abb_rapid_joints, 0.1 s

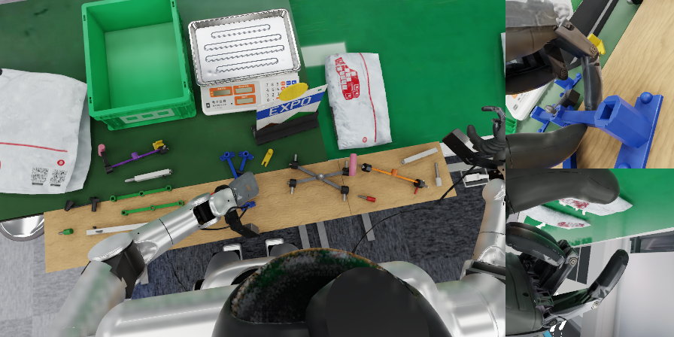R joints 1 -41 -24 -71 46 -10 -23, 386 -626 230, 66 -7 -74, 63 -47 61, 41, tips 70 131 113, 69 152 133, 26 100 80, 23 99 84, 8 124 87. L joints -37 6 -79 -66 -78 -19 -8, 295 23 12, 27 9 -96, -33 95 0, 9, tips 36 -138 100, 21 -130 142, -11 -109 87, -17 -111 85, -26 -133 88. Camera 155 10 1008, 22 -3 -98, -13 -99 0
T_ROB_R: MoveAbsJ [0.9,-40.8,-23.8,-70.7,46.4,-10.3,-22.6], vmax, fine, tool0;
T_ROB_R: g_MoveTo 41.2;
T_ROB_R: Set_thumb [70.2,130.6,113.0];
T_ROB_R: Set_index [68.9,152.5,132.8];
T_ROB_R: Set_middle [26.1,100.4,80.5];
T_ROB_R: Set_ring [22.5,98.8,83.9];
T_ROB_R: Set_little [8.4,124.1,87.4];
T_ROB_L: MoveAbsJ [-36.7,5.7,-78.6,-66.1,-77.9,-19.1,-7.6], vmax, fine, tool0;
T_ROB_L: g_MoveTo 9.1;
T_ROB_L: Set_thumb [36.2,-138.2,99.5];
T_ROB_L: Set_index [21.4,-130.4,142.0];
T_ROB_L: Set_middle [-11.1,-108.8,86.6];
T_ROB_L: Set_ring [-17.2,-111.3,84.9];
T_ROB_L: Set_little [-26.2,-132.7,88.1];

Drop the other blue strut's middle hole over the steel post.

T_ROB_R: MoveAbsJ [1.5,-40.6,-23.4,-72.0,46.9,-10.2,-22.3], vmax, fine, tool0;
T_ROB_R: g_MoveTo 39.9;
T_ROB_R: Set_thumb [70.3,130.5,113.1];
T_ROB_R: Set_index [69.0,152.8,132.8];
T_ROB_L: MoveAbsJ [-36.9,5.7,-78.6,-66.0,-77.9,-19.0,-7.6], vmax, fine, tool0;
T_ROB_L: g_MoveTo 24.0;
T_ROB_L: Set_thumb [36.2,-138.2,99.7];
T_ROB_L: Set_index [21.4,-130.3,142.0];
